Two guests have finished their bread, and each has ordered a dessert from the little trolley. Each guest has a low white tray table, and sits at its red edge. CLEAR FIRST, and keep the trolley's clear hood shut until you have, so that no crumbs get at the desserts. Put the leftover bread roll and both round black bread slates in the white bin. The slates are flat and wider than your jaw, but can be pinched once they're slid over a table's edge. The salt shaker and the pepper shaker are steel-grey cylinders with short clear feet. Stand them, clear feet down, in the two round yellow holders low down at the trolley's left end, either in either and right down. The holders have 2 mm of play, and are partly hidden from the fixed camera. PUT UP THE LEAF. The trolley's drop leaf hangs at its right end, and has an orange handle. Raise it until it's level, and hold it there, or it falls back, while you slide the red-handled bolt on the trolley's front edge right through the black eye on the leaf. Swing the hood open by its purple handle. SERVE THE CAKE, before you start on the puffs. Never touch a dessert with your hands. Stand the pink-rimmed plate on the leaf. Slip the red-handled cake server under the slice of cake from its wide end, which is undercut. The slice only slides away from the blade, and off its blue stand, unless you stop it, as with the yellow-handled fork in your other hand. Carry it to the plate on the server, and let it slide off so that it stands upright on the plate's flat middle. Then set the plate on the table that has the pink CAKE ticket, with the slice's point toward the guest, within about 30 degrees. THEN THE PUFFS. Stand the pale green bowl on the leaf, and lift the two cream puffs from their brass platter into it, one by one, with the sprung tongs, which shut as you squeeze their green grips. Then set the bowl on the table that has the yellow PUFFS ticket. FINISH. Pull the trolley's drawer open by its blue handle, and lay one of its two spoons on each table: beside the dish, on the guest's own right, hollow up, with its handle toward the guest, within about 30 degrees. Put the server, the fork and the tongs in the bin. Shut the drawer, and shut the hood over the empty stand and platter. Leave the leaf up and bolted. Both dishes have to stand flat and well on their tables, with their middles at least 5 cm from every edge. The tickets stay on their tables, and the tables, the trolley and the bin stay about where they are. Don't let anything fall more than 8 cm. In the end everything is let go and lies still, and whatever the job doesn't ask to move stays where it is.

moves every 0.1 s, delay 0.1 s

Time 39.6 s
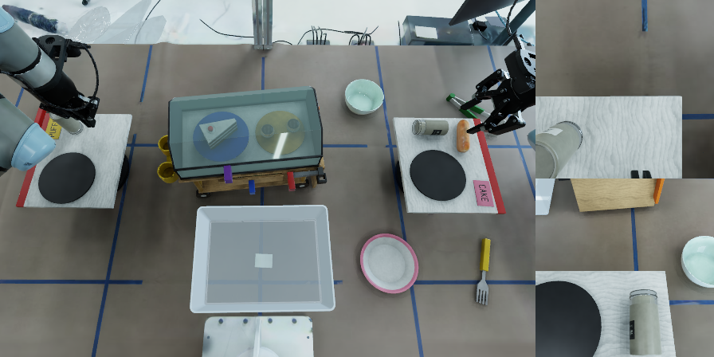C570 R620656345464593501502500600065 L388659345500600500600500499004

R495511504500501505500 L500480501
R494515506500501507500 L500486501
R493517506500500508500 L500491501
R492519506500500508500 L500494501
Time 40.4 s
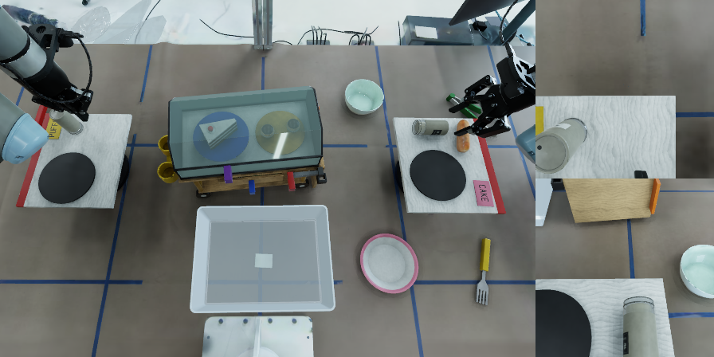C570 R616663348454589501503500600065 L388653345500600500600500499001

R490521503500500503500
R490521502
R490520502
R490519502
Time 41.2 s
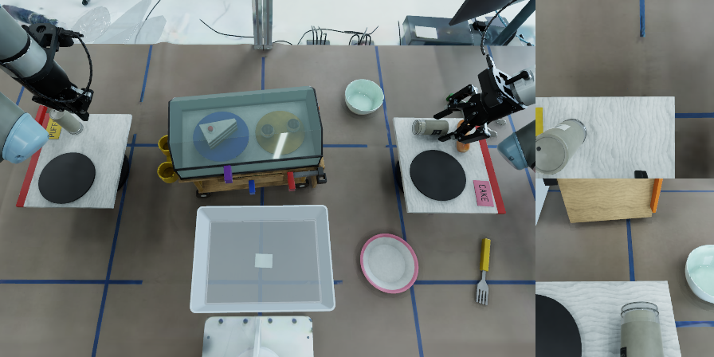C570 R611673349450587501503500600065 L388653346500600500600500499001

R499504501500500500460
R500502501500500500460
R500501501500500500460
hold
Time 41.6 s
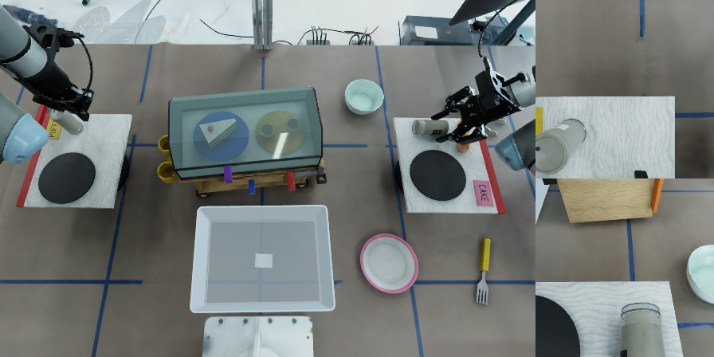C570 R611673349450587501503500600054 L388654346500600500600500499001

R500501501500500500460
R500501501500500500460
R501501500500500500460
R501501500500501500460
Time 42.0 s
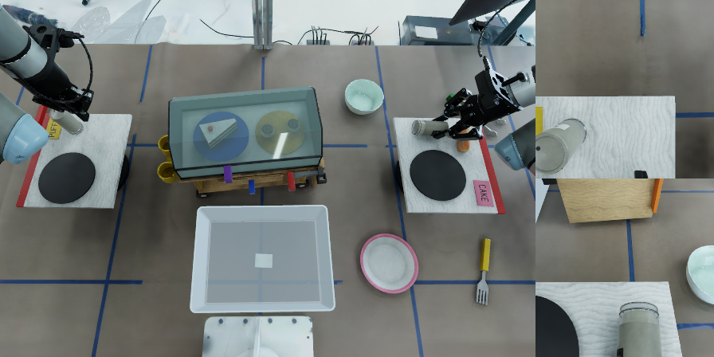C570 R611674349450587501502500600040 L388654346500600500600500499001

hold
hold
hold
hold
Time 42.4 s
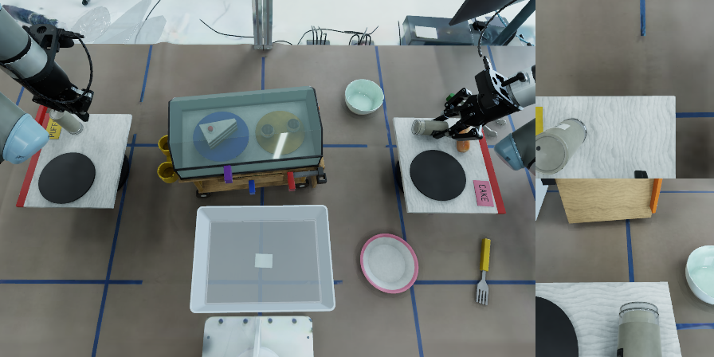C570 R610673349450586501503500600040 L388654346500600500600500499001

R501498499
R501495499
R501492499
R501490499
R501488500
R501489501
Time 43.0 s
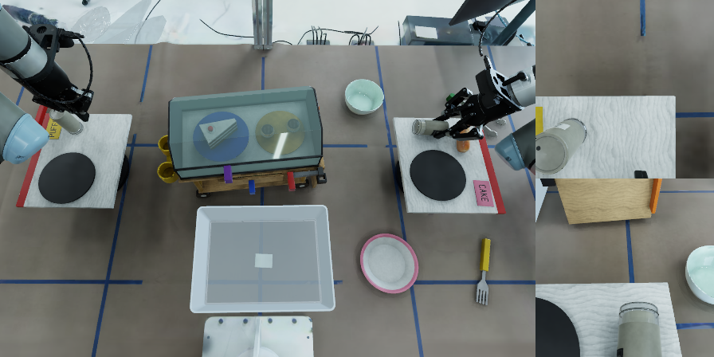C570 R610673349450587501503500600040 L388654346500600500600500499001

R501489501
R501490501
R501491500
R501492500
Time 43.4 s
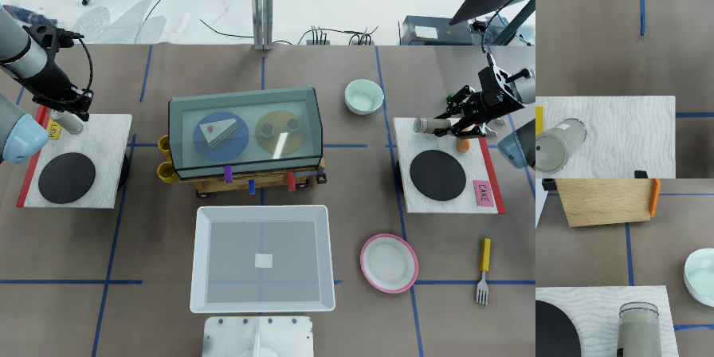C570 R611670349450587501503500600040 L388654346500600500600500499001

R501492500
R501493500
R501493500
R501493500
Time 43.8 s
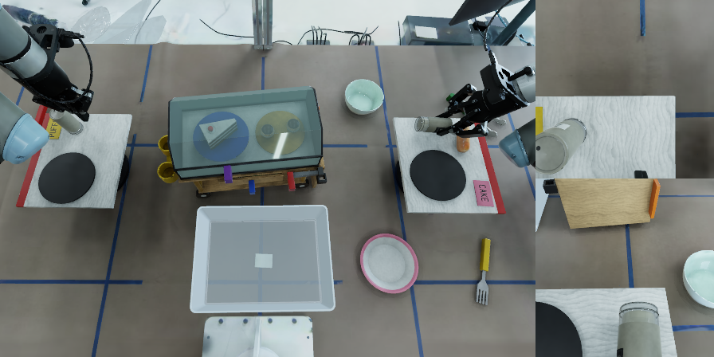C570 R611669349450587501503500600040 L388654346500600500600500499001

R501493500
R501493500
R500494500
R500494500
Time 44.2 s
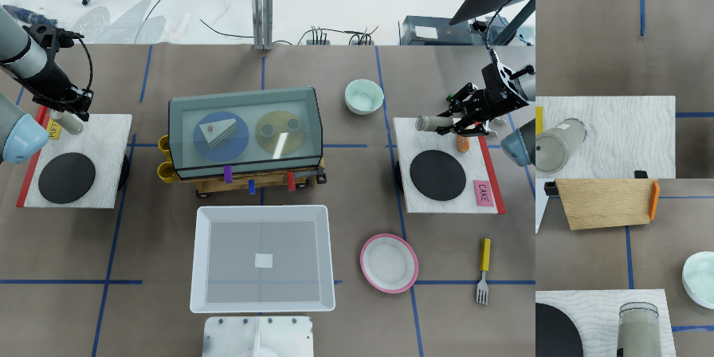C570 R611668349450587501503500600040 L388654346500600500600500499001

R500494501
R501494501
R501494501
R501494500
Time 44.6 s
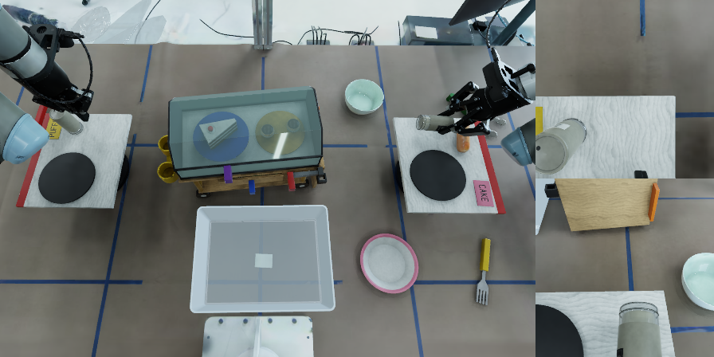C570 R610667349450587501503500600040 L388654346500600500600500499001

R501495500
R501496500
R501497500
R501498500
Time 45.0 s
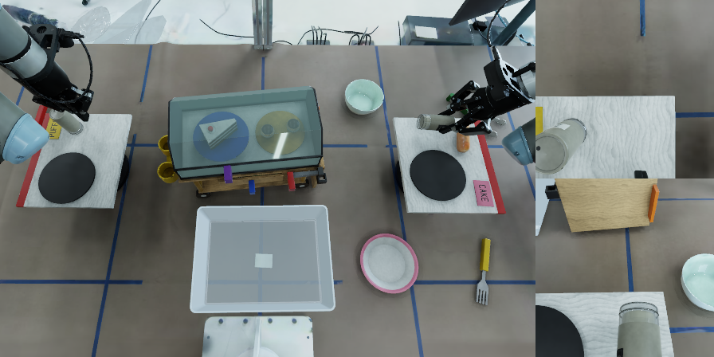C570 R611666349450587501503500600040 L388654346500600500600500499001

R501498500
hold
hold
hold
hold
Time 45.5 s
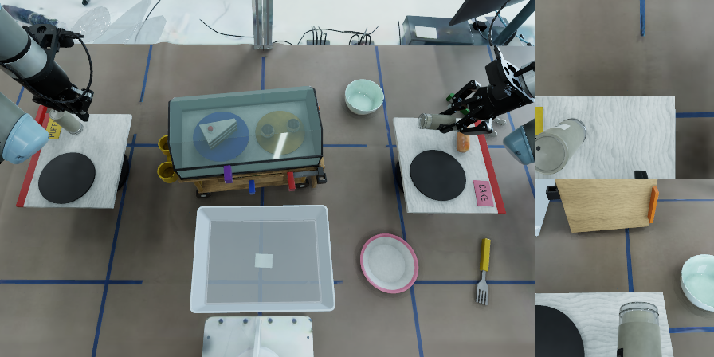C570 R611666349450587502503500600040 L388654346500600500600500499001

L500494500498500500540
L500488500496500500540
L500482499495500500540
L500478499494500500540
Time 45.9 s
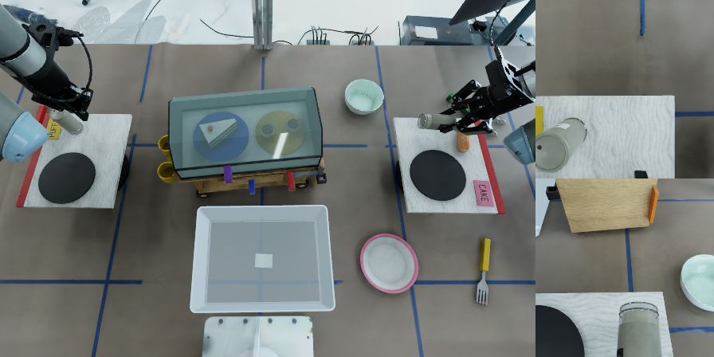C570 R611666349450587502503500600040 L388652346500600499600500499007

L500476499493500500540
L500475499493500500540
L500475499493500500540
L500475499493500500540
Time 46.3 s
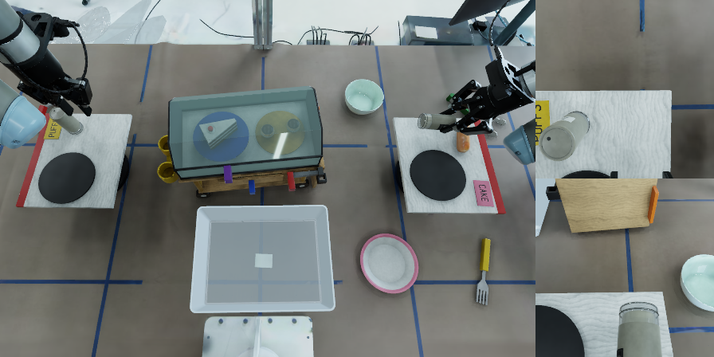C570 R611666349450587502503500600040 L388647345500600493600500498045

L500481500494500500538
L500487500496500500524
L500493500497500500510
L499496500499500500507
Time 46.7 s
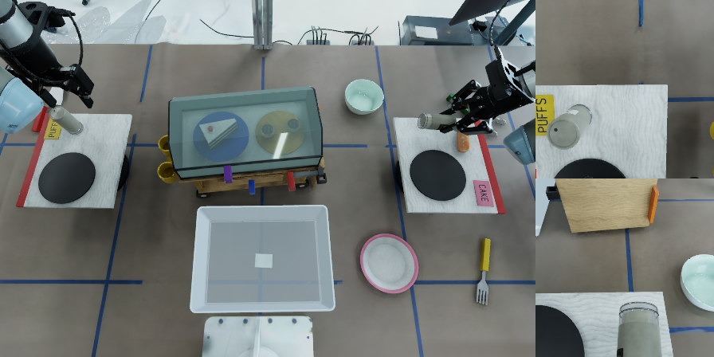C570 R611666349450587502503500600040 L388642345500599488600500498086

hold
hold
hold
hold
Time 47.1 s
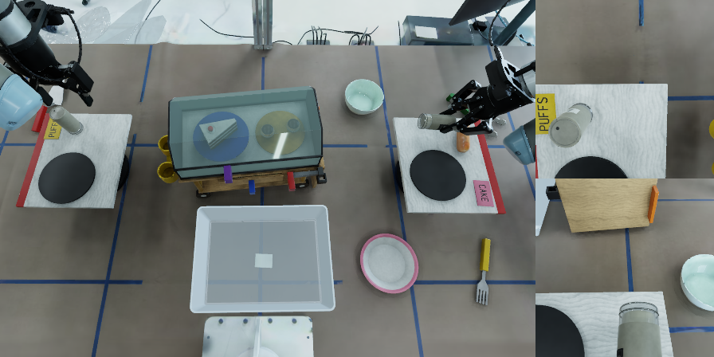C570 R611666349450587501503500600040 L387641345500599488600500498088

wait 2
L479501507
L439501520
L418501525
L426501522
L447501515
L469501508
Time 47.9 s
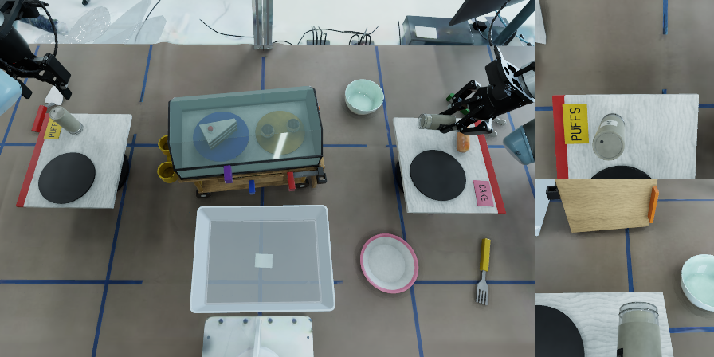C570 R611666349450587501503500600040 L373641350500599488600500498088

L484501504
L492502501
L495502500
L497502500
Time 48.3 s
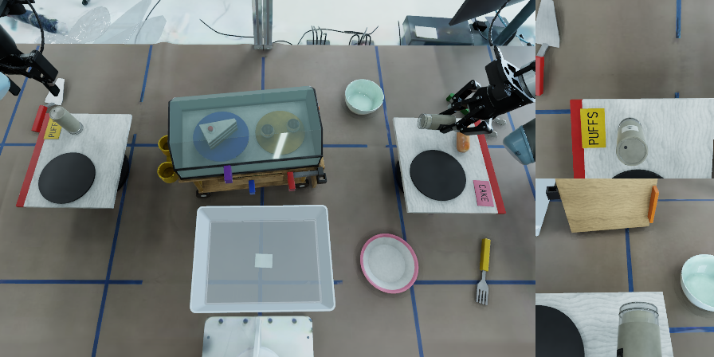C570 R611666349450587502503500600040 L367641352500599488600500498088

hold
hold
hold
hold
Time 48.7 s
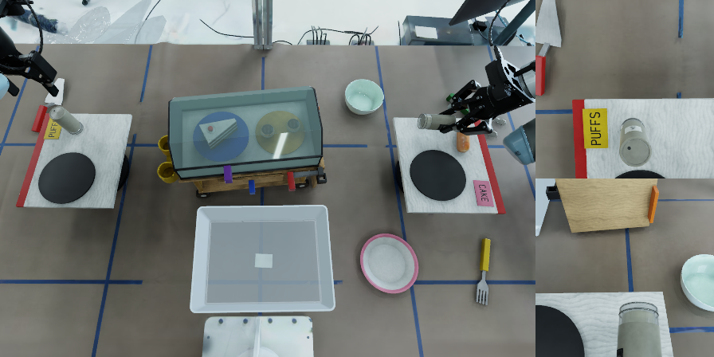C570 R611666349450587502503500600040 L367642352500599488600500498088

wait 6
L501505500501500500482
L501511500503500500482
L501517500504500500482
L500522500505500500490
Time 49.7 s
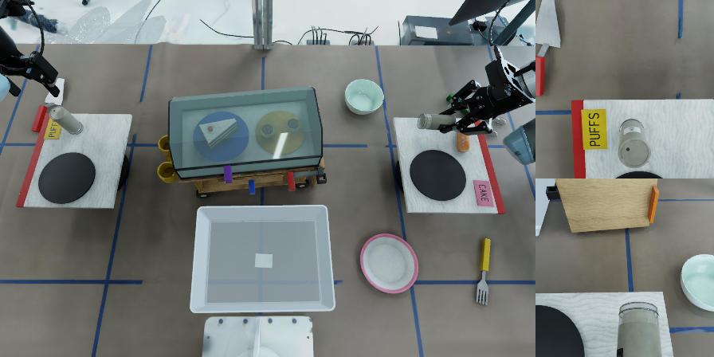C570 R611666349450587502503500600040 L367643352500599489600500498082

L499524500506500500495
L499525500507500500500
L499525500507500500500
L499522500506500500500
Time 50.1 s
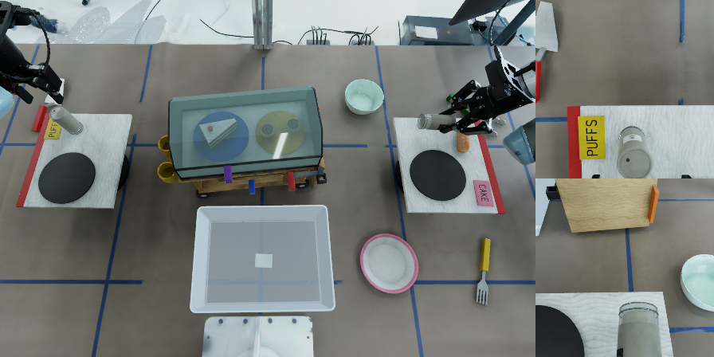C570 R611666349450587502503500600040 L367648352500600494600500498070

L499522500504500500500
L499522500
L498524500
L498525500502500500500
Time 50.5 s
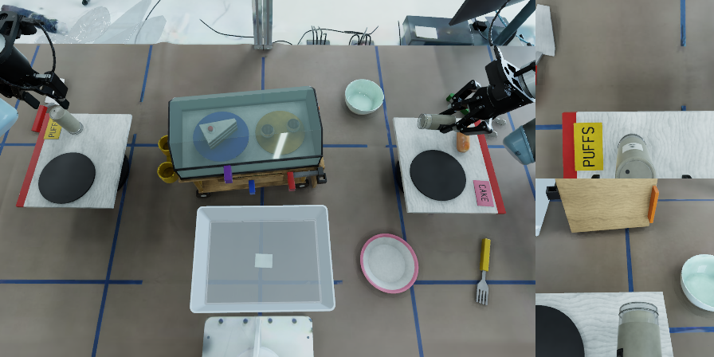C570 R611666349450587502503500600040 L367653352500600498600500498070

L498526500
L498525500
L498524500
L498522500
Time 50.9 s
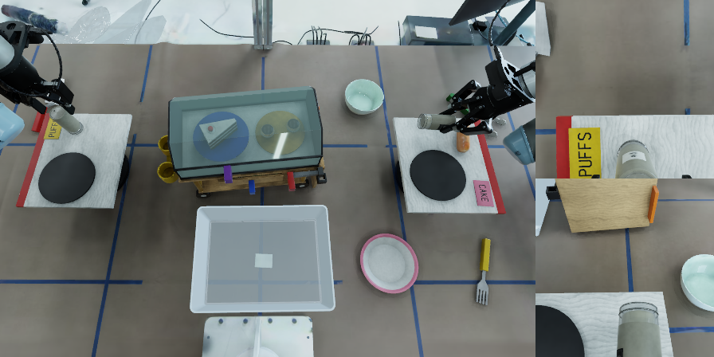C570 R611666349450587502503500600040 L367659352500600499600500498070

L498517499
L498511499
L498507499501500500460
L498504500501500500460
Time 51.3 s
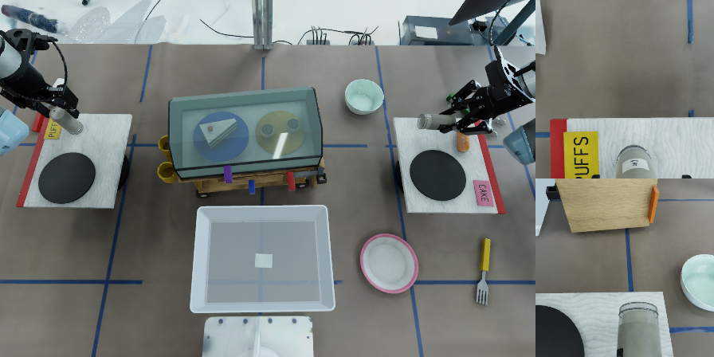C570 R611666349450587502503500600040 L367663352500600500600500498070

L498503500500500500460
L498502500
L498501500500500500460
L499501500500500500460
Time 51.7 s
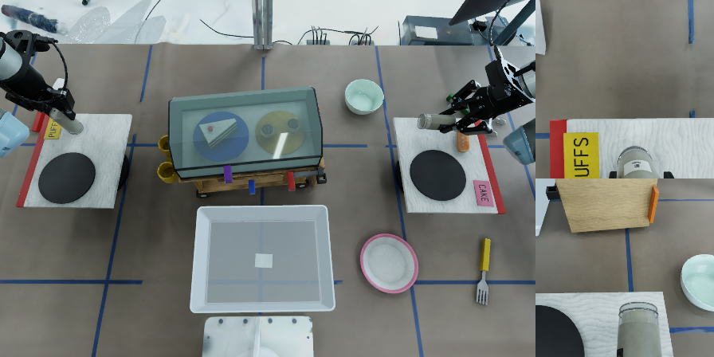C570 R611666349450587502503500600040 L367663352500600500600500498040

L499501500500500500461
L499501499500499500461
L499501499500499500461
hold
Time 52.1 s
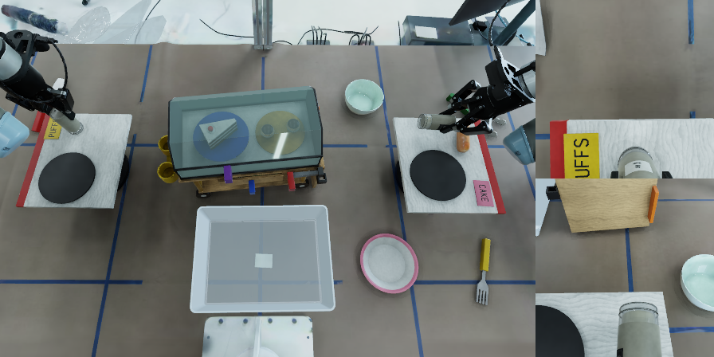C570 R611666349450587502503500600040 L367663352500600500600500498040

hold
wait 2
L500494499
L500488499
L500482499
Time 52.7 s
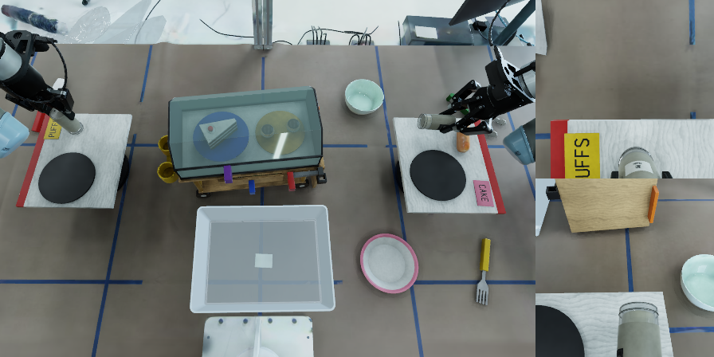C570 R611666349450587502503500600040 L367663352500600500600500499040

L500477500
L500474501
L501472501
L501474502
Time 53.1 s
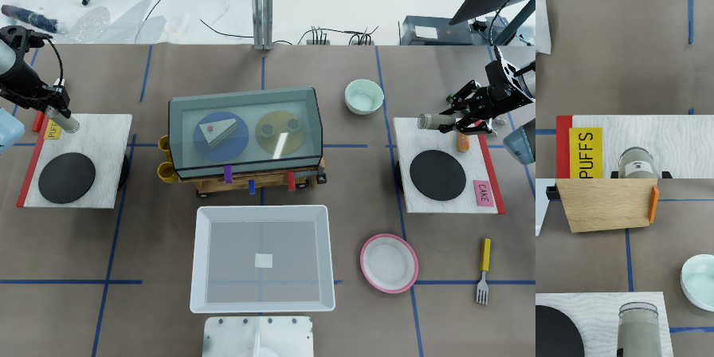C570 R611666349450587502503500600040 L366659352500600500600500499040

L501479501
L501485501
L501490501
L501494501
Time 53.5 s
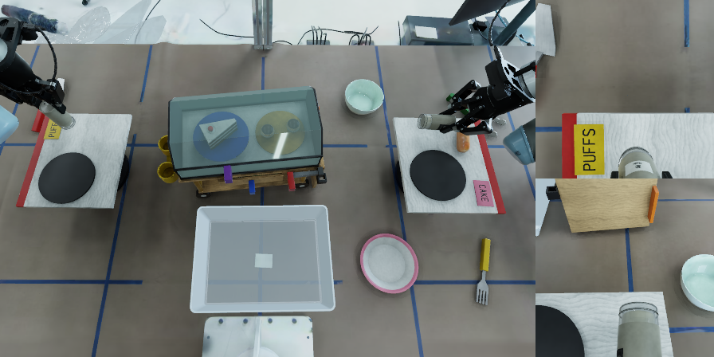C570 R611666349450587502503500600040 L366655352500600500600500499040

L501495502
L501497502
L501498501
hold
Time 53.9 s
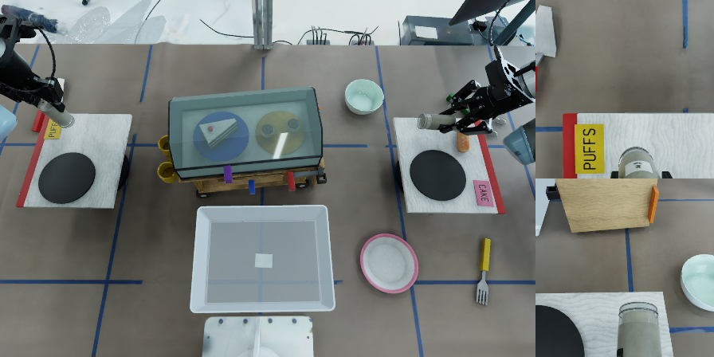C570 R611666349450587502503500600040 L367654352500600500600500499040

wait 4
L502501500500498501490
L506501500500495501490
L511502500500492501490
L517503500499488501490
